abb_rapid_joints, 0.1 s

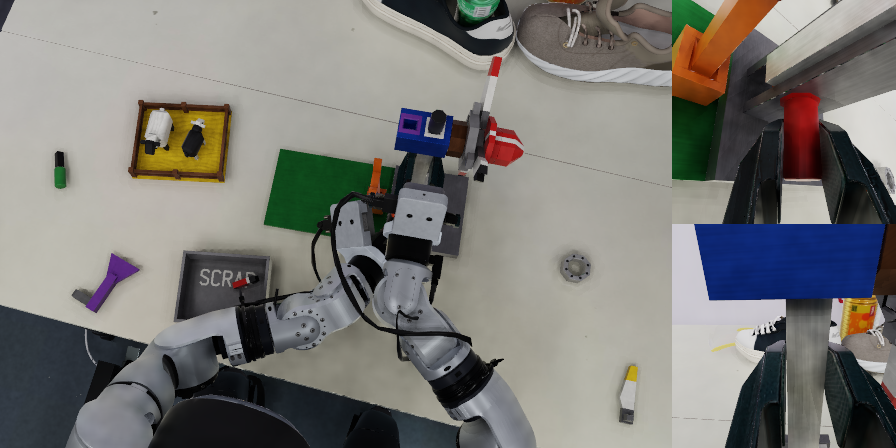R joints -42 -36 37 -16 50 14 -50, 409 -72 205, 99 9 9, 9 -100 0, 18. L joints -44 7 -56 17 -87 -18 41, 370 -78 50, 85 -33 -42, 7 -71 70, 18. Camera 79 -60 947, 28 8 -96, 27 -96 0
T_ROB_R: MoveAbsJ [-41.8,-35.9,37.1,-15.5,50.1,13.6,-50.2], vmax, fine, tool0;
T_ROB_R: g_MoveTo 18.0;
T_ROB_L: MoveAbsJ [-43.8,6.7,-56.3,17.3,-87.3,-17.6,40.6], vmax, fine, tool0;
T_ROB_L: g_MoveTo 17.7;

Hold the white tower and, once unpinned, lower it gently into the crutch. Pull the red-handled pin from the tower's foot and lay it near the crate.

T_ROB_R: MoveAbsJ [-41.8,-35.9,37.0,-15.6,50.2,13.7,-50.3], vmax, fine, tool0;
T_ROB_R: g_MoveTo 6.8;
T_ROB_L: MoveAbsJ [-42.2,7.3,-57.6,14.0,-86.1,-18.8,42.8], vmax, fine, tool0;
T_ROB_L: g_MoveTo 6.9;
